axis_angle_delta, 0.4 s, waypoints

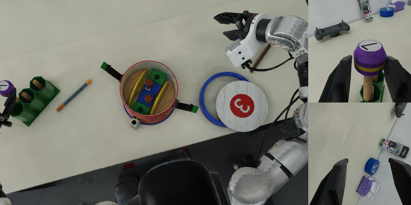R 382 -213 224, 57 50 -65, 47 45 76, 49. L 356 320 203, 85 -49 -21, -52 -85 -11, 36. Camera 86 30 932, 21 -5 -98, -24 -97 0

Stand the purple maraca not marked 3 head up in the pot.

right position: -0.2 -0.4 -0.3; rotation: -0.37 0.47 0.81 1.0; gripper: 5.0
left position: -1.4 2.0 -0.6; rotation: -0.75 -0.28 0.60 8.5; gripper: 0.0
